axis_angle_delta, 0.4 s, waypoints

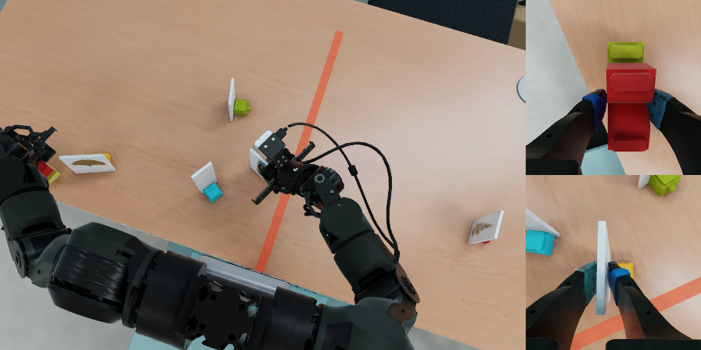R 294 53 94, 27 64 -72, 90 -43 -4, 5. L 146 511 81, 10 25 -96, 94 -35 1, 32. Camera 21 -35 1050, 25 8 -96, 31 -95 0

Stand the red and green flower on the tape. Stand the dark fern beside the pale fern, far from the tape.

right position: 0.0 0.1 1.4; gripper: 0.0
left position: -0.1 -0.3 1.0; rotation: -0.67 0.74 0.05 0.5; gripper: 0.0
